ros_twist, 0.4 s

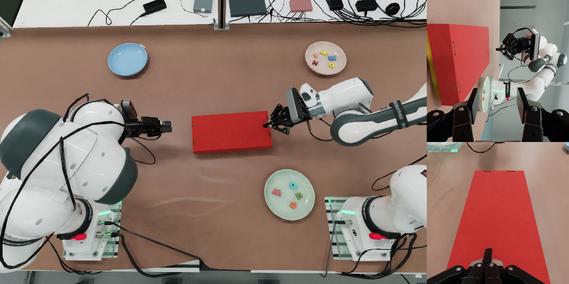R 343 -174 109, -8 75 -66, 100 8 -3, 0. L 325 213 151, 7 -99 -12, 1 -12 99, 49. Camera -12 26 938, 33 2 -94, -1 -100 -2

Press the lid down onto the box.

right_twist: {linear: {x: -0.005, y: 0.112, z: 0.005}, angular: {x: -0.24, y: -0.02, z: 0.00}}
right_gripper: {position: 0.000}
left_twist: {linear: {x: 0.000, y: 0.000, z: 0.000}, angular: {x: 0.00, y: 0.00, z: 0.00}}
left_gripper: {position: 0.050}
